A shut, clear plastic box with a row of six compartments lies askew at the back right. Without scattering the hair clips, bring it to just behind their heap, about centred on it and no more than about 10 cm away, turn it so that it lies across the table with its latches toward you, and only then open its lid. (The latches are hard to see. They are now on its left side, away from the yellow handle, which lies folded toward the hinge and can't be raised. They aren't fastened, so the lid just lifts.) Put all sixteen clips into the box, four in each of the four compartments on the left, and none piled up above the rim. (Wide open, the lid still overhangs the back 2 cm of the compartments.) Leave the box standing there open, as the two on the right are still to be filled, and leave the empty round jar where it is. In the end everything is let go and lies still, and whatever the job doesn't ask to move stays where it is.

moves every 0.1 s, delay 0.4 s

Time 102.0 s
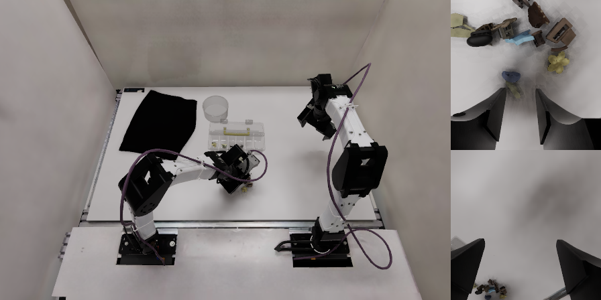C558 R586697396530591529571499430086 L505733355531592525561500421038

L499511500498500502500
L498511500498500503500
L498512499498500503500
L498510499498500503500
L498508500
L498507500
L499507500
L499507500
L498507500
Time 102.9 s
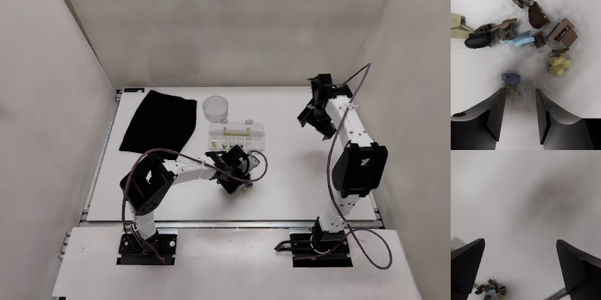C558 R586697396530591529571499430086 L504734355531592524561500421038

L498507500
L499507500
L499507500
L499507500
L498507500
L498507500
L499506500
L499506500
L499506500499500502494
L499506500499500502494
L499506500499500502488
L498506500499500502488
L498506500499500502488
L497506500499500502488
L497506500499500502488
L496506500499500503490
L496506500499500503493
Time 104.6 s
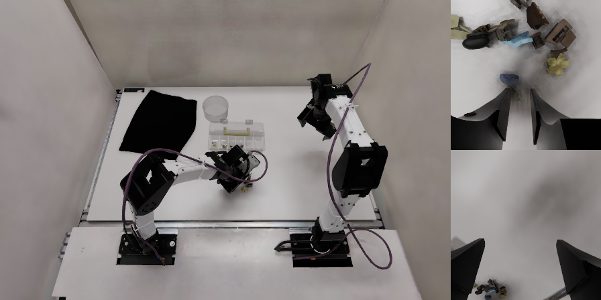C558 R586697396530591529571499430086 L505734355531592524561499421025

L496506501500500503494
L496506501500500503495
L495506501499500503495
L495489501500502503504
L496473500500504503500
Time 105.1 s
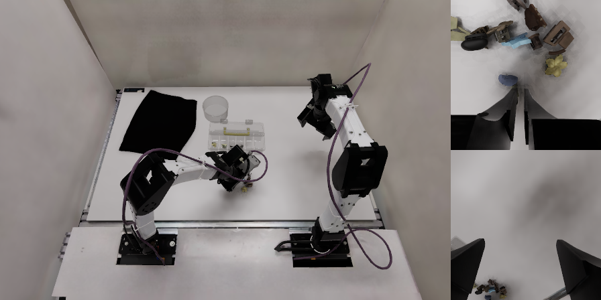C558 R586697396530591529571499430086 L505734355532592523561499421009

L496456500500505502500
L498441502501506500500
L496430507503512498500
L492426511503517498500
L486440519502522498500
L479455527501524498500
